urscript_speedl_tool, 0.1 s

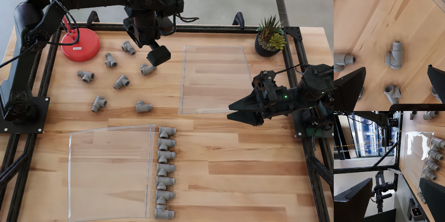R 174 561 237, -97 17 -15, 17 98 1, 59. L -54 657 484, 0 100 0, 54 0 -84, 78. Camera 749, 1 92 39, 100 -1 0

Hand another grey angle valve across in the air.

speedl(in_tool([0.000, 0.000, 0.000, 0.00, 0.00, 0.00]), a=5) # right
rq_move(66) # right
speedl(in_tool([-0.005, 0.013, 0.000, 0.00, 0.00, 0.00]), a=5) # left
rq_move(3) # left
